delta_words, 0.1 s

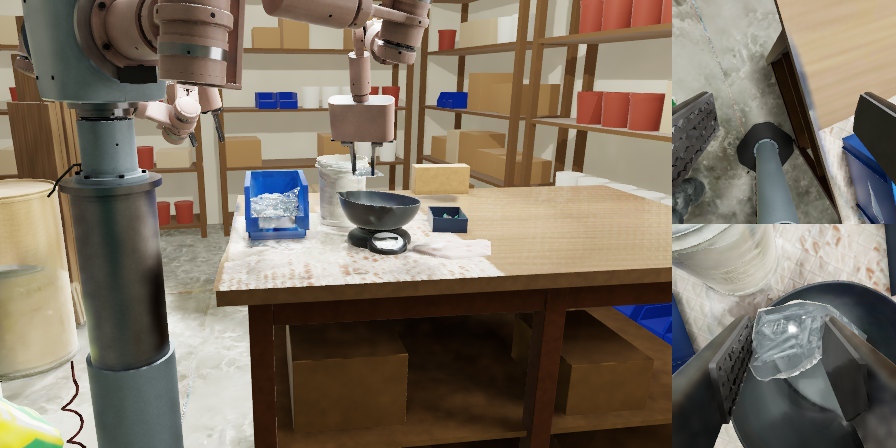R 69 217 1304, 7 94 35, 98 0 -19, 39. L -384 177 1600, 22 96 17, 96 -19 -19, 82. Camera 387, 0 26 96, 100 0 0

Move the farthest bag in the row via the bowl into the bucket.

R left 21 up 33 away 39 tipaway 1 cw 1 close 3 L tipaway 0
